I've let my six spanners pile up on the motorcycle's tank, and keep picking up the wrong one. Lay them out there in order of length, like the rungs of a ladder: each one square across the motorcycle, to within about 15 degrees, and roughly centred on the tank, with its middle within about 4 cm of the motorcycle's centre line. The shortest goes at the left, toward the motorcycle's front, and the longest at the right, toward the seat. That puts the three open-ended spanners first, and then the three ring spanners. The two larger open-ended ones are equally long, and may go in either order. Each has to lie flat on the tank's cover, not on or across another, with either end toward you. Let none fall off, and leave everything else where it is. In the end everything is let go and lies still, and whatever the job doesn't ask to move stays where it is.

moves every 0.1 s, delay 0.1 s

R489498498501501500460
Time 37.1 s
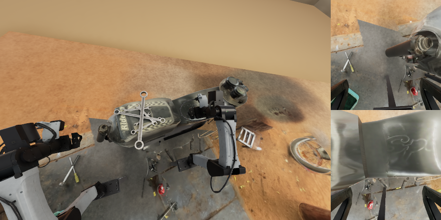C561 R567650332486588545597502525098 L401648280491589544596496526098

R478496497502502501460
R458491494503504502471
R446487492505508503489
R436482491507512504495
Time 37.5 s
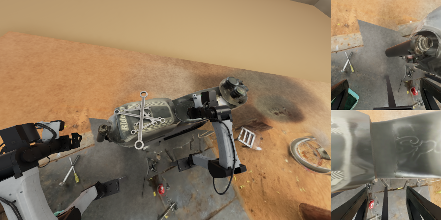C561 R553650329484588544596502529048 L401648280491589544596496526098

R434477494509516505500
R433476496510518506500
R434478497510520506500
R434484496510520506500
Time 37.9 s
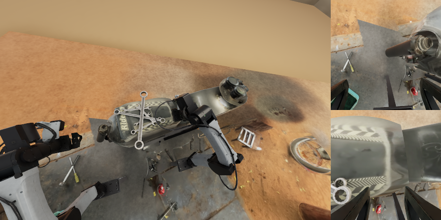C561 R527646324485585550597502525048 L401648280491589544596496526098

R433488497511520507500
R432492496512519508500
R432493496513518509500
R436493496514518511500
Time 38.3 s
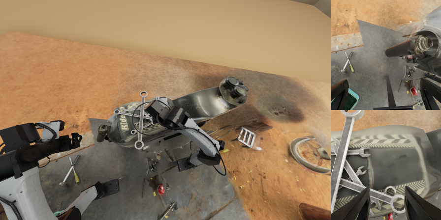C561 R501646321488580558599504515048 L401648280491589544596496526098

R439492497515517512500
R455491499514515512500
R467490500513512512500
R485488503510509510500
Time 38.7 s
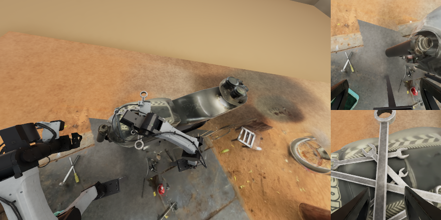C561 R484648319490573568599510504048 L401648280491589544596496526098

R493486503508506508500
R498488503506504505500
R498489501504503504500
R498490500504502503500
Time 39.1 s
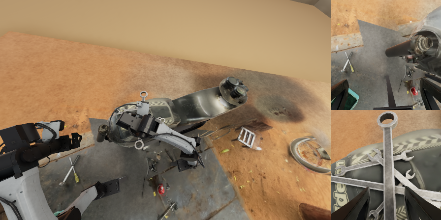C561 R482647319489570571599514501048 L401648280491589544596496526098

R498491500503502503500
R499494500502501501500
R499497500
hold
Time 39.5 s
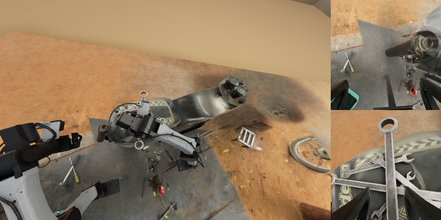C561 R482644320488567573598517500048 L401648280491589544596496526098

hold
hold
hold
hold
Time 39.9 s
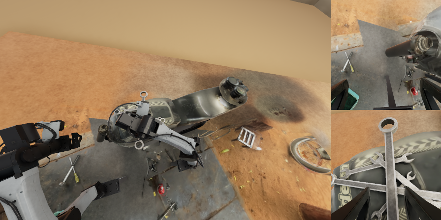C561 R482645319489567573599517500048 L401648280491589544596496526098

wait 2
R501510505497499497500
R501520510494498493500
R501530510493498491500
R501536509492498491500
R502531506494498494500
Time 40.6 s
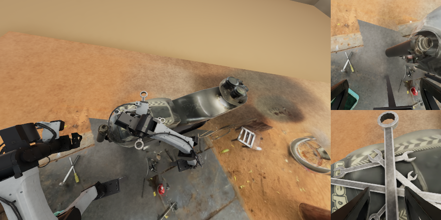C561 R481650321492571570599510500048 L401648280491589544596496526098

R502526504495498496500
R505517502497499498500
R507512501497499499500
R507513501496500498500
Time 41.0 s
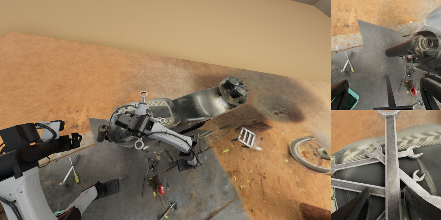C561 R480655321492571570600509502048 L401648280491589544596496526098

R506514501496500497500
R506515501496500497500
R506515501496500497500
R506515501495500497460
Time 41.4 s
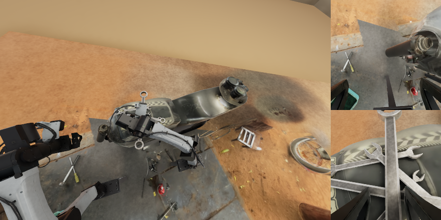C561 R480655322492571570600510502048 L401648280491589544596496526098

R506515501495500497460
R504514500495499498474
R504513499495499498480
R504513499495499497480
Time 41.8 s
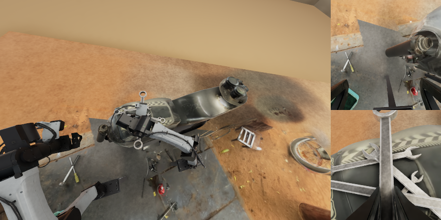C561 R481655322493570571600509501020 L401648280491589544596496526098

R504513500495499497480
R503502500495499499490
R503491501495499500490
R501479502496500506490
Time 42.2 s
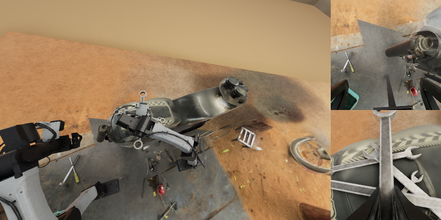C561 R482655321493573568600508502020 L401648280491589544596496526098

R499468504499500511490
R500469505502500511490
R502471507504501509490
R505475508505502507490
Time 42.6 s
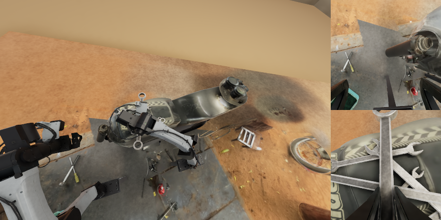C561 R480654320490577563599511503020 L401648280491589544596496526098

R505474508506502506490
R506475509506502506490
R506475509506502506490
R506478508506502505490
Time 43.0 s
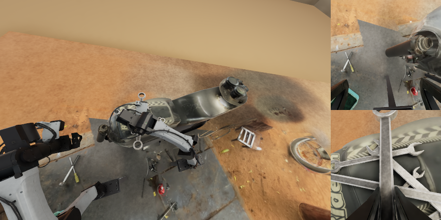C561 R480653321488577563599513502020 L401648280491589544596496526098

R505480505506502504490
R505482502505501503490
R504486501503501503490
R504489499
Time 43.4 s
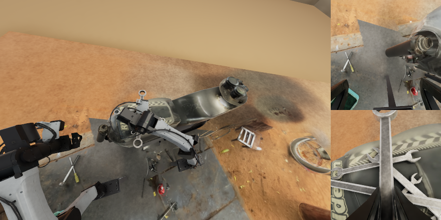C561 R481650323488574567599515501020 L401648280491589544596496526098

R502493499
R501496499
hold
R499502499
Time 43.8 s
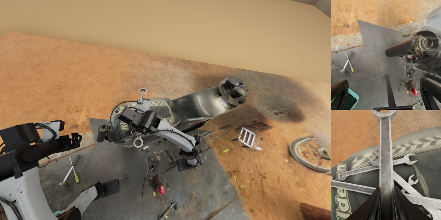C561 R481647323486572568598517501020 L401648280491589544596496526098

R499503499
R499503499
R500503499
R500503499
R500503499
R500503500
R500503500
R500503499
R500503499
R500503500
R509503504499498498490
R517503509499495497490
R532501517499491495490
R545497523499488494490
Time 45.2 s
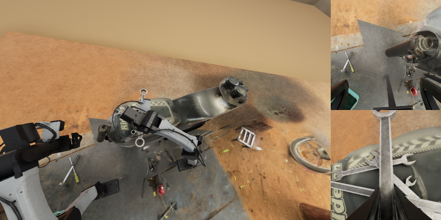C561 R485649325486573566599516503020 L401648280491589544596496526098

R553496526500485492490
R554498526499482491490
R552503525499479489490
R548507525498477489490
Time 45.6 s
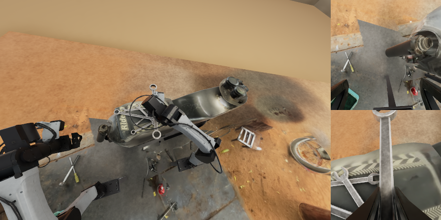C561 R506646336485574566599510512020 L401648280491589544596496526098

R541513522498476490490
R535517519498476491490
R517524509497480494490
R501529502497484497490
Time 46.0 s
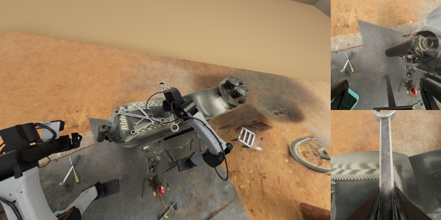C561 R524650346484575564597500525020 L401648280491589544596496526098

R490522497497488500490
R489514495497490501490
R490504496499493503490
R491501498499495503490
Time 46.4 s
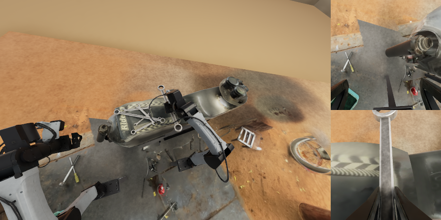C561 R523656345482577561595498531020 L401648280491589544596496526098

R491500498499495503490
R492500498499496503490
R492500498499496503490
R495501499499498502490
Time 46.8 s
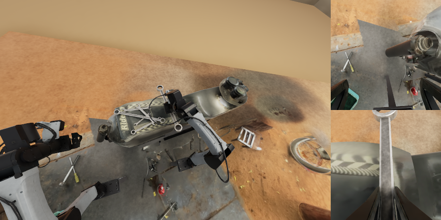C561 R522655345479577560594500534020 L401648280491589544596496526098

R497508499
R499514500
R500518499
R502519498
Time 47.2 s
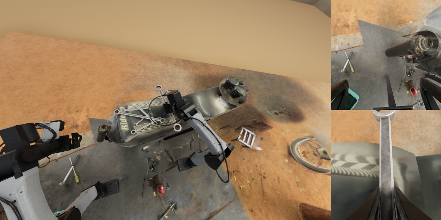C561 R521657345476576561594502535020 L401648280491589544596496526098

R502517498498500498524
R502514498497500498524
R502501498496500497519
R502492498495500497500
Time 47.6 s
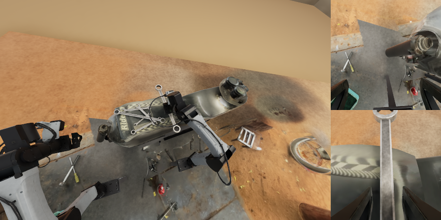C561 R521656345475574563594502535043 L401648280491589544596496526098

R500480500496500497500
R497475503496500498500
R487492501494494496500
R477507498493489495500
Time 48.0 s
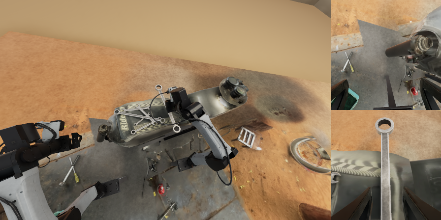C561 R522642343473572564593503536043 L401648280491589544596496526098

R463516489491478493500
R449515480491469493500
R437513474491461493500
R433513471492457492500
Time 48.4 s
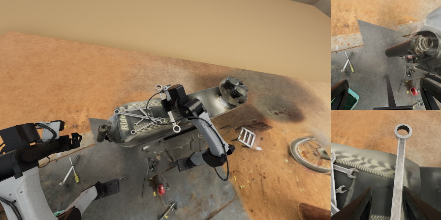C561 R511639338461574554582501557043 L401648280491589544596496526098

R430520469492455492500
R430527468493454492500
R433532468494456492500
R438533469495458493500
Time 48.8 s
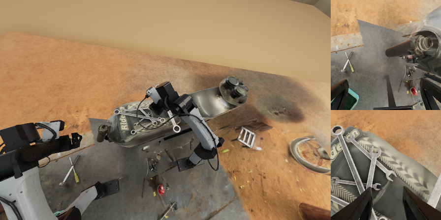C561 R491640329445577532549499587043 L401648280491589544596496526098

R450531474496466495500
R461529480496473496500
R476525486496482496500
R485524491495489495500
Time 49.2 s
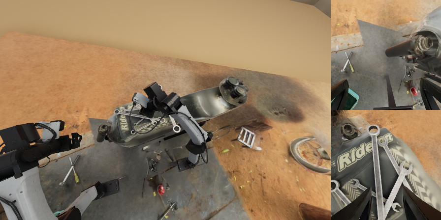C561 R479642323439577517523496597043 L401648280491589544596496526098

R490524494494494495500
R490525495493496495500
R491526496493497494500
R491526496493497494500
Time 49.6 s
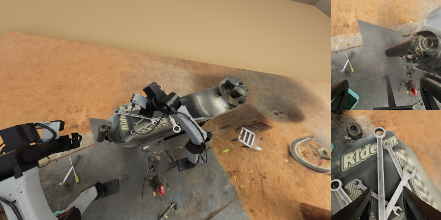C561 R479642322438577515519496598043 L401648280491589544596496526098

R492523497494498495500
R495514498496499497500
R499505498
R500502499
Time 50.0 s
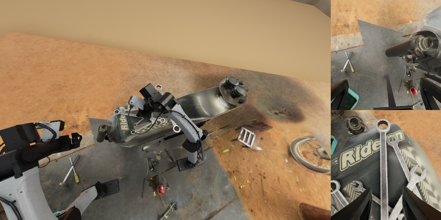C561 R477648321441581510517501599043 L401648280491589544596496526098

hold
hold
hold
hold
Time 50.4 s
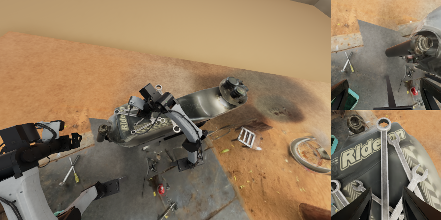C561 R477648321442581509517501599043 L401648280491589544596496526098

hold
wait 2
R492509500500500499500
R484517500499499498500
R485526501498499497500
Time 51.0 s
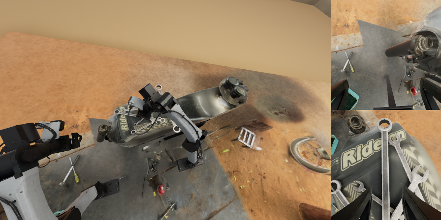C561 R475649320441581508515501599043 L401648280491589544596496526098

R489532503498501496500
R497528503498502496500
R502523501499502496500
R504513501
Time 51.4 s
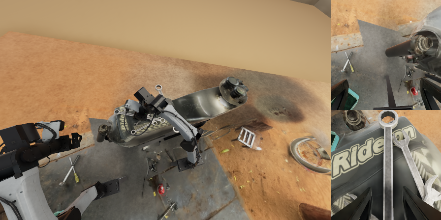C561 R471659321444583505514503599043 L401648280491589544596496526098

R505507501
R507505500
R507505500
R507506500
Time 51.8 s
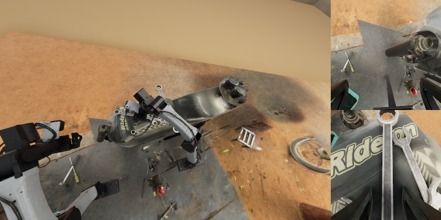C561 R470660321443582506514502599043 L401648280491589544596496526098

R507506500
R507506500500502498460
R507506500500502498460
R507506499499502497481
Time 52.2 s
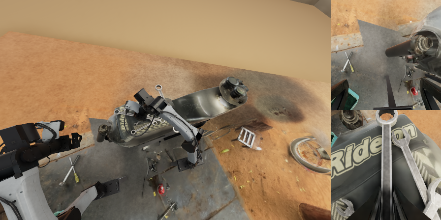C561 R470660321443582507515502599013 L401648280491589544596496526098

R507506499499502497487
R506506499499501497487
R506506500500501497487
R504499501
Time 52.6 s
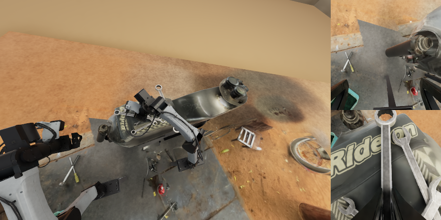C561 R471660321443582507515502599013 L401648280491589544596496526098

R502493502502501498490
R500482503505501498490
R495473505510501500490
R492471507512500503490
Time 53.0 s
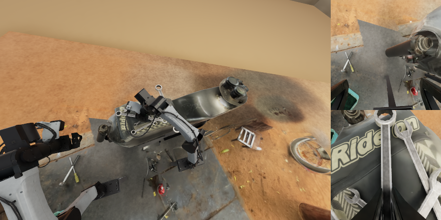C561 R474658320448585508516500599013 L401648280491589544596496526098

R491469507513499506490
R493473506510499506490
R494478505507499506490
R494480504506499506490
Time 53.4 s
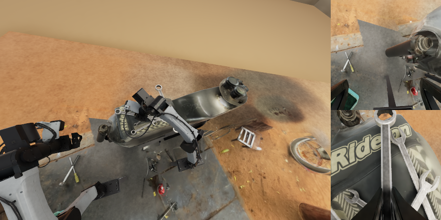C561 R473655321448584514517494598013 L401648280491589544596496526098

R494482503505498505490
R494482502505498506490
R493481502505498506490
R494485501504498505490
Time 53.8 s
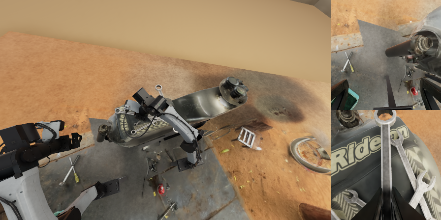C561 R472653321447583516517492598013 L401648280491589544596496526098

R496487500503499504490
R498494500
R499496500
R500497500
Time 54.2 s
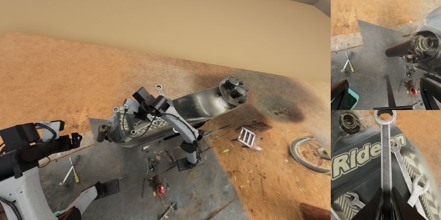C561 R471651322444581517516490598013 L401648280491589544596496526098

R501498500
R501497500
R501498500
R501498500
R501498500
R501498499
R501498499
R501498500
R501498499
R501498499
R501498500
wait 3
R506498502499504500490
R510498505499508500490
R520499511498516501490
R528503516497523500490
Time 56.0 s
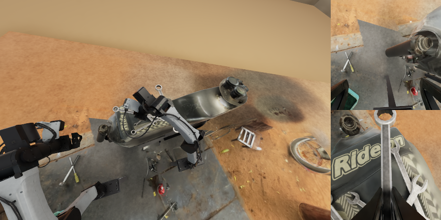C561 R472649321443580520519490598013 L401648280491589544596496526098

R535507521495529499490
R538509526495533499490
R539510528495535499490
R539511527495536499490
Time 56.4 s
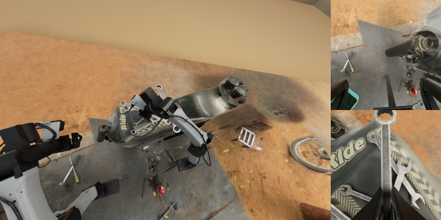C561 R482648326449580531544493589013 L401648280491589544596496526098

R539510527495536500490
R540510527496537500490
R541509528496537501490
R541509528497537501490
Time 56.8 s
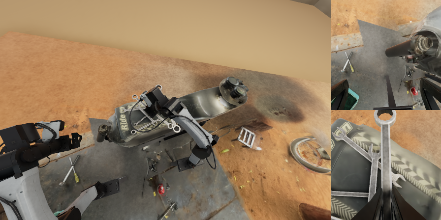C561 R493648333459580543571498571013 L401648280491589544596496526098

R541511526497536501490
R540514524497535501490
R531522519498527500490
R524528515498520499490
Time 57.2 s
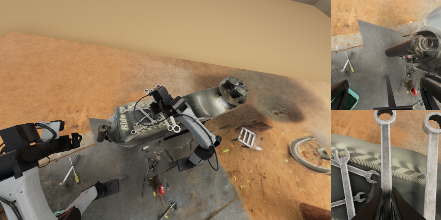C561 R503649339471580552589502546013 L401648280491589544596496526098

R516524510499513498490
R512518507499509497490
R510510506500507497490
R510507506500506497490
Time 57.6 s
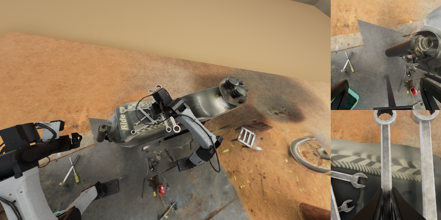C561 R504654340474581553591503540013 L401648280491589544596496526098

R509507505500505497490
R509508505500505497490
R508508504499504497490
R505506504500503498490
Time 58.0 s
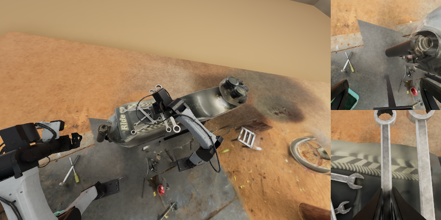C561 R506655341477581554593501537013 L401648280491589544596496526098

R503510502
R501517501
R500518500
R500516499
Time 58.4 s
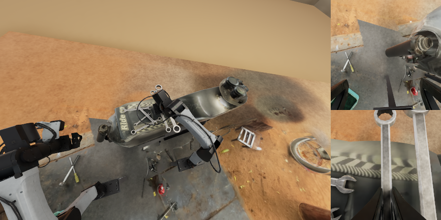C561 R507660342479581554593500536013 L401648280491589544596496526098

R500507499500499500525
R501506498498499499525
R500495499498499499518
R500484498
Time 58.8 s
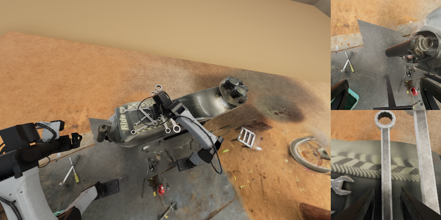C561 R507660342479580555594501535037 L401648280491589544596496526098

R498472500
R494468504
R485486500499495499500
R476503495498490497500
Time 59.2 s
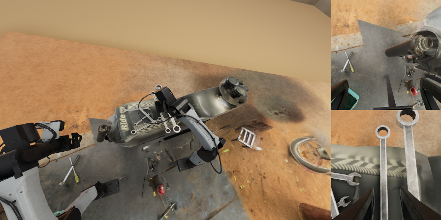C561 R508646341477578557594502535037 L401648280491589544596496526098

R464512483498482494500
R451512473500474494500
R445510467501470494500
R445509467501469495500
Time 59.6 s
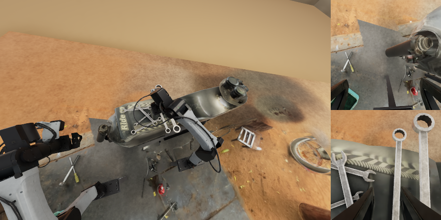C561 R499646334469578555586498551037 L401648280491589544596496526098

R454510473500473495500
R460510479500477496500
R472509487499484497500
R478509492499489498500
